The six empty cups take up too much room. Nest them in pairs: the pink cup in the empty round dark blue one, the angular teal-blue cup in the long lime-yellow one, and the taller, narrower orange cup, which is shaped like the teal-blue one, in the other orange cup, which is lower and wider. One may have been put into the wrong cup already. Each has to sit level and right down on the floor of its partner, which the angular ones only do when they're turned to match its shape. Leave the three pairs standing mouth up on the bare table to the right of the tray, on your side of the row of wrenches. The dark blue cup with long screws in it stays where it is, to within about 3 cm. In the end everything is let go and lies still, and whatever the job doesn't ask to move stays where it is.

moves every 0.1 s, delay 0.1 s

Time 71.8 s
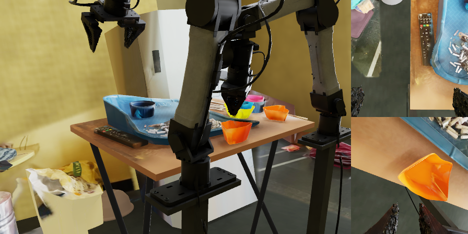C515 R539562483500596528540474588025 L457515466474589537578497563094

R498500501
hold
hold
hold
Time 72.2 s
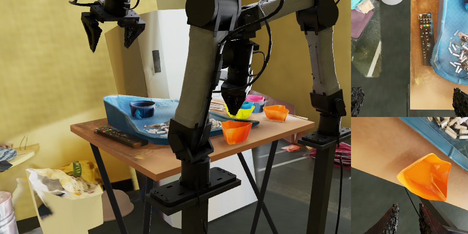C515 R539561483500596529540473588025 L457515466474589537578497563094

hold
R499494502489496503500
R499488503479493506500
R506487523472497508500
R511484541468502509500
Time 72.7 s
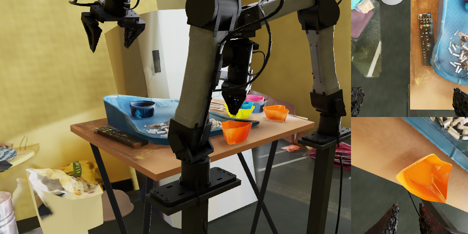C515 R540561485499597522539480590025 L457515466474589537578497563094

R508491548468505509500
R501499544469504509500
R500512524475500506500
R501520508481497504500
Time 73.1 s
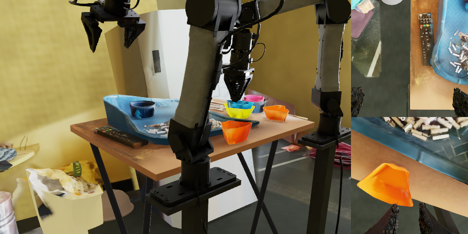C515 R545559506496600498553504585025 L457515466474589537578497563094

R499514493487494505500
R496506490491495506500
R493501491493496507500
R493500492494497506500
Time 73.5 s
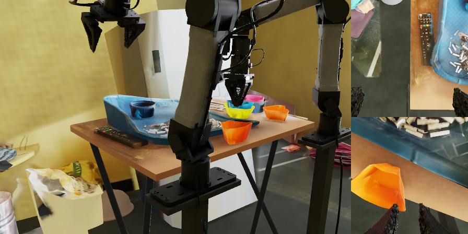C515 R546563508497599489552511585025 L457515466474589537578497563094

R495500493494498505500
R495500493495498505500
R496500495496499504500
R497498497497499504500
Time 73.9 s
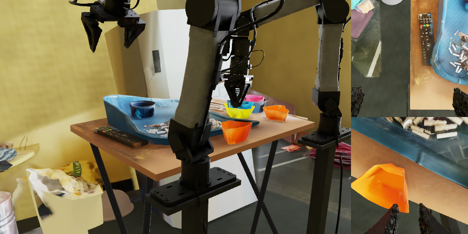C515 R545564507495599486550514586025 L457515466474589537578497563094

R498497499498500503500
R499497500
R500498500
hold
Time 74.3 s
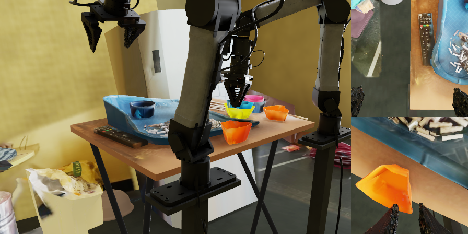C515 R545563506492598484549518585025 L457515466474589537578497563094

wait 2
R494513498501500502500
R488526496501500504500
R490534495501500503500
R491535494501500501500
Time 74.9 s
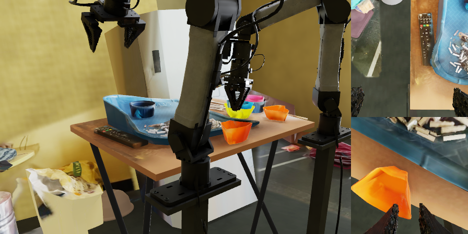C515 R545567506491598484549518585025 L457515466474589537578497563094

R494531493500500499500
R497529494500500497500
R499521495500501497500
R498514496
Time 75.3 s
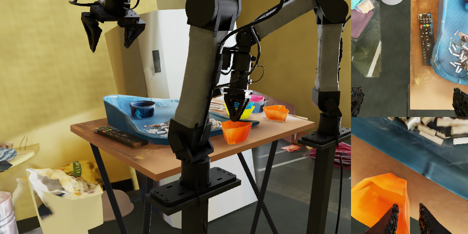C515 R545575505491598484547518586025 L457515466474589537578497563094

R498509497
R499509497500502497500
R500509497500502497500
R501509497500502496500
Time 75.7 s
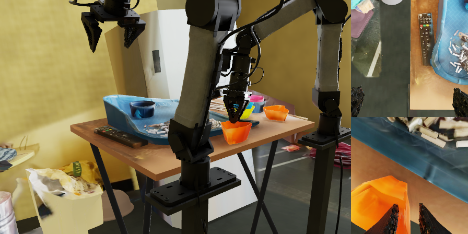C515 R544576505490598484547519586025 L457515466474589537578497563094

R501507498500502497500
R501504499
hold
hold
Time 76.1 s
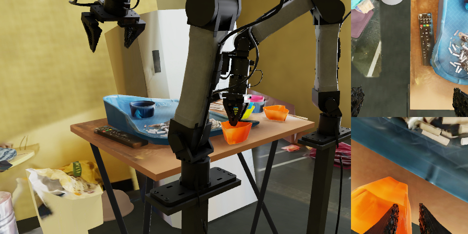C515 R544578504492598484548518586025 L457515466474589537578497563094

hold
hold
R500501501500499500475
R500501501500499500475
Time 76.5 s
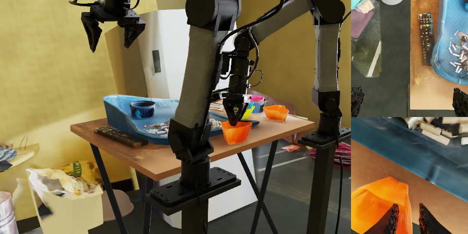C515 R544578504492598484549518585009 L457515466474589537578497563094

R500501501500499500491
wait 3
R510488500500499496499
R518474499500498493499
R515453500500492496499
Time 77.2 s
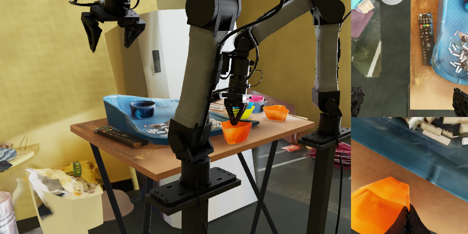C515 R544577504493598483549518585002 L457515466474589537578497563094

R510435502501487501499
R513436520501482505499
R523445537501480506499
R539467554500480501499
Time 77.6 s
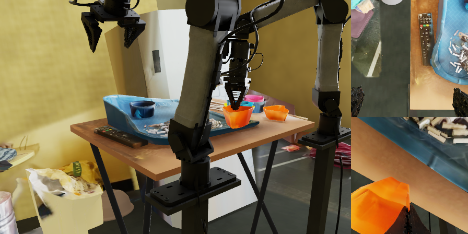C515 R545564506493598483539518590002 L457515466474589537578497563094

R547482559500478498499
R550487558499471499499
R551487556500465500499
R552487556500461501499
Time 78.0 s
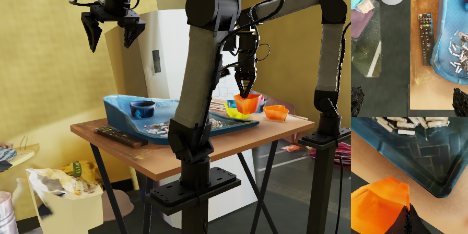C515 R559560531497598482524518595002 L457515466474589537578497563094

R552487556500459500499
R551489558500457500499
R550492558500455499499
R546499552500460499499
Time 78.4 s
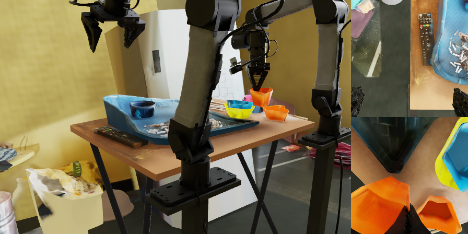C515 R574560552501599484493516598002 L457515466474589537578497563094

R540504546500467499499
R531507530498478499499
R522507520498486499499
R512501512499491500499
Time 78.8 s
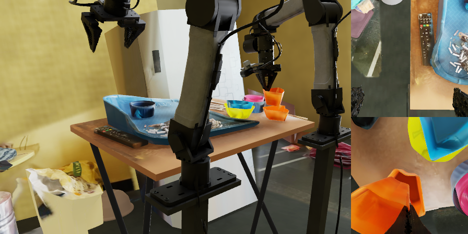C515 R585564563506598482474519595002 L457515466474589537578497563094

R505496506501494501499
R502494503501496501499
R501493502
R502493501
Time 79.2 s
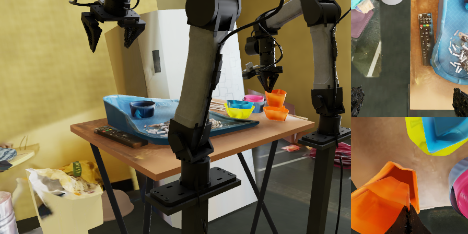C515 R587565565507598482469519593002 L457515466474589537578497563094

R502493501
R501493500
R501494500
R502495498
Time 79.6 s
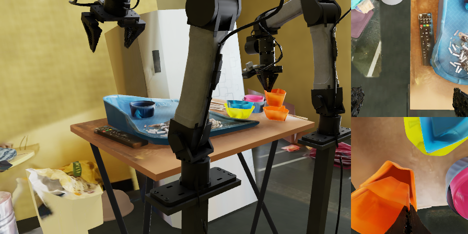C515 R586565566506598484467518593002 L457515466474589537578497563094

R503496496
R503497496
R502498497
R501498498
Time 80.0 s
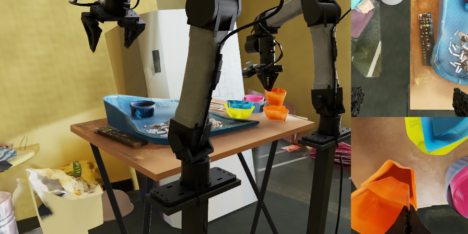C515 R587564565507598483467518593002 L457515466474589537578497563094

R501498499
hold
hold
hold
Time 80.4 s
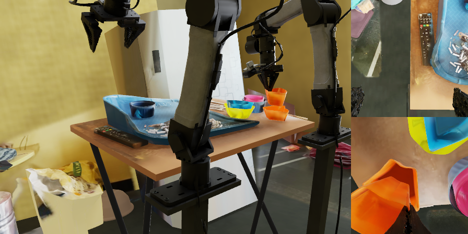C515 R587564565507598482467519592002 L457515466474589537578497563094

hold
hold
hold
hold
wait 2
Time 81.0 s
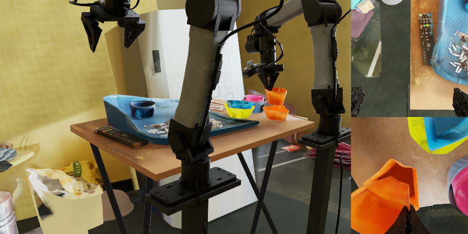C515 R587563565507598483467518593002 L457515466474589537578497563094

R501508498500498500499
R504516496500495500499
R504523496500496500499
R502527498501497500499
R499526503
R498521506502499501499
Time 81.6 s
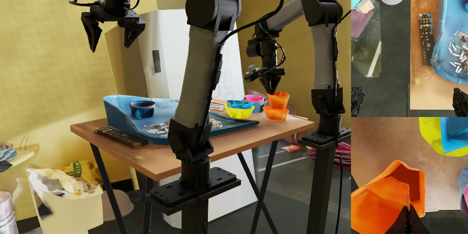C515 R589568563508598481465521591002 L457515466474589537578497563094

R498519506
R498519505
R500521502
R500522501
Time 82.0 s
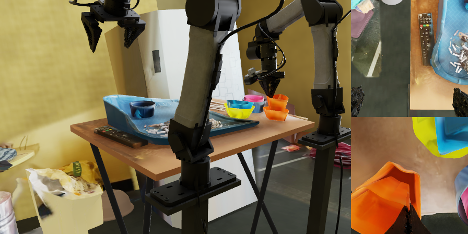C515 R588570564507598484464518592002 L457515466474589537578497563094

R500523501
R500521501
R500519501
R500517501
